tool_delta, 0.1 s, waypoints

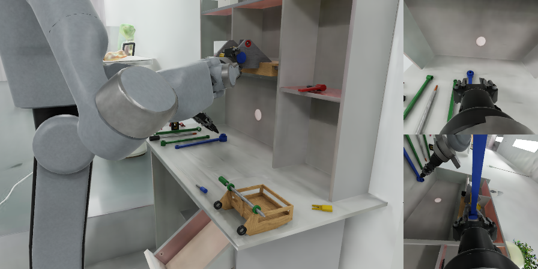R 124 39 1016, 35 -15 92, -20 -98 -8, 36. L 53 352 1257, 66 69 29, 45 -5 -89, 48. Camera 410, 0 28 96, 100 0 0

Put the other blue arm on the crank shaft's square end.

R500500500500500500464 L502493511502500501501
